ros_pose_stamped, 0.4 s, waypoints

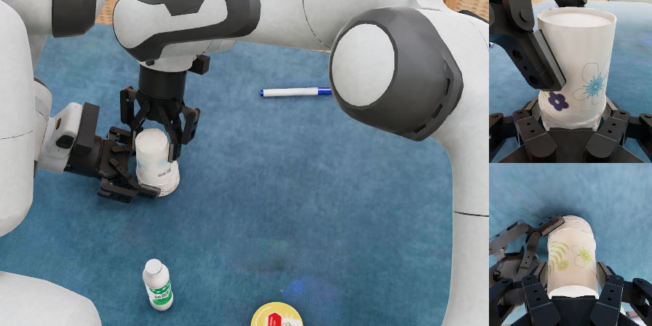R 440 235 89, -41 8 -91, -20 -98 1, 60. L 435 241 19, 20 -87 -46, -97 -23 1, 72. Camera -166 -49 892, 60 13 -79, 21 -98 0
right_pose: {position: {x: 0.4398, y: 0.2349, z: 0.0886}, orientation: {x: -0.972, y: 0.101, z: 0.213, w: 0.019}}
right_gripper: {position: 0.0601}
left_pose: {position: {x: 0.4348, y: 0.2414, z: 0.0189}, orientation: {x: 0.669, y: -0.530, z: 0.406, w: 0.326}}
left_gripper: {position: 0.0725}

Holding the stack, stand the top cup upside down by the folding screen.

right_pose: {position: {x: 0.4350, y: 0.2239, z: 0.1818}, orientation: {x: -0.972, y: 0.101, z: 0.213, w: 0.020}}
left_pose: {position: {x: 0.4348, y: 0.2409, z: 0.0189}, orientation: {x: 0.669, y: -0.531, z: 0.406, w: 0.326}}
left_gripper: {position: 0.0720}
